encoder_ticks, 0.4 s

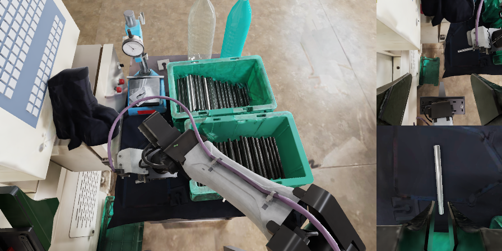R joints 42 104 73 -36 -24 -52, 268 68 78, -1 53 -85, 99 13 7, 18. L joints 8 48 93 -81 7 5, 155 234 369, 81 -1 -59, -1 -100 0, 87. Camera 107 -10 706, 43 -2 -90, -5 -100 0
2526,3236,2883,1634,1775,1454,18,2138,2598,3103,1131,2123,2106,87

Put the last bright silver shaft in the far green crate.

2543,3286,2901,1665,1719,1424,17,2138,2598,3103,1131,2123,2106,87
